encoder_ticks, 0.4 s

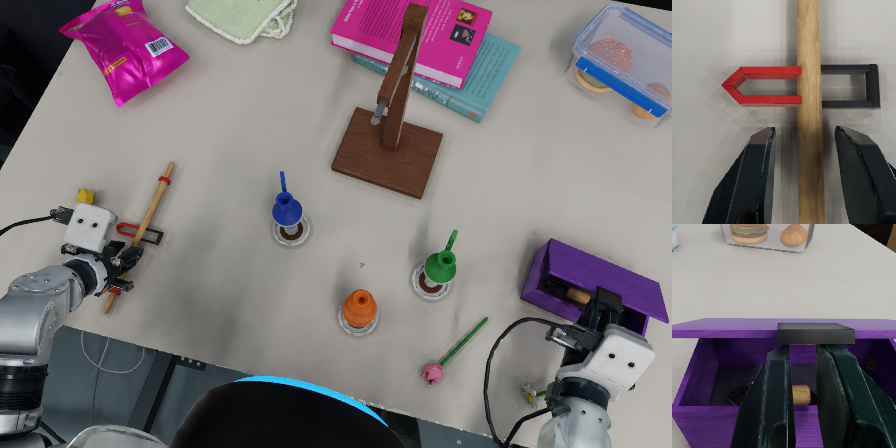R joints 7 -11 -25 -29 17 27 8, 291 -293 96, 96 -19 -18, -20 -98 -1, 9. L joints 12 50 30 -14 -38 58 -22, 232 343 16, 64 -2 -77, -3 -100 0, 25. Camera 88 -9 693, 36 9 -93, 25 -97 0
2123,1922,1760,1714,2238,2359,2138,9,2186,2621,2393,1884,1621,2711,1793,25

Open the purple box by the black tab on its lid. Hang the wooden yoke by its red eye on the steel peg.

1970,1901,1754,1876,2210,2221,2141,9,2184,2616,2387,1885,1626,2706,1795,0
